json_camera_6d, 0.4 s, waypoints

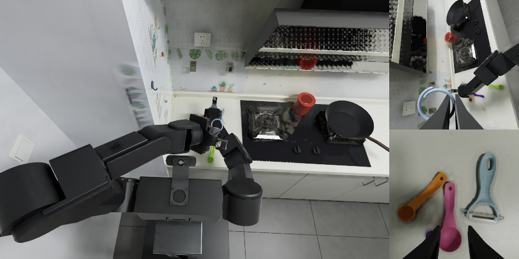R 111 -80 1433, 4 5 100, 99 12 -5, 31. L 66 3 706, 69 -11 72, -13 95 27, 6. Camera 1271, 1 -51 -86
{"right": {"position": [0.111, -0.080, 1.433], "rotation": [0.127, -0.991, 0.048, 0.991, 0.124, -0.050], "gripper": 0.031}, "left": {"position": [0.066, 0.003, 0.706], "rotation": [0.713, 0.282, -0.643, -0.133, 0.954, 0.270], "gripper": 0.006}}

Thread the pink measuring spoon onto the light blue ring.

{"right": {"position": [0.101, -0.078, 1.443], "rotation": [0.127, -0.990, 0.056, 0.991, 0.124, -0.051], "gripper": 0.032}, "left": {"position": [0.065, 0.003, 0.707], "rotation": [0.714, 0.281, -0.641, -0.133, 0.954, 0.270], "gripper": 0.000}}
